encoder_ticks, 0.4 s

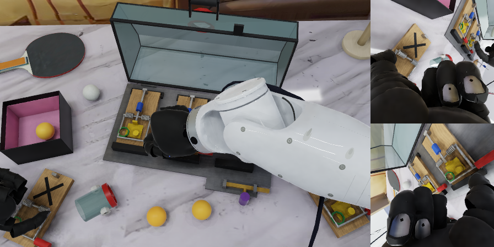R joints -39 -64 10 -83 -100 -36 -1, 472 44 91, 52 -10 -85, -20 -98 -1, 73, tips -80 -87 191, -72 -184 207, -50 -116 104, -25 -109 113, -14 -107 107. L joints 38 -11 0 -86 133 4 68, 334 327 88, 41 -14 -90, -34 -94 -1, 74, tips -46 93 214, -31 181 219, -23 116 122, -2 109 119, 11 106 111. Camera 158 -5 698, 47 4 -88, 2 -100 -4
1601,1315,2165,1103,911,1644,2039,73,-80,-87,191,-72,-184,207,-50,-116,104,-25,-109,113,-14,-107,107,2478,1920,2046,1070,3561,2088,2818,74,-46,93,214,-31,181,219,-23,116,122,-2,109,119,11,106,111

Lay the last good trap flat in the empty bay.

1588,1429,2150,996,887,1652,1997,76,-80,-87,191,-71,-183,207,-50,-116,104,-25,-109,113,-14,-107,107,2478,1920,2046,1070,3561,2088,2818,76,-46,93,214,-30,180,219,-23,116,122,-2,109,119,11,106,111
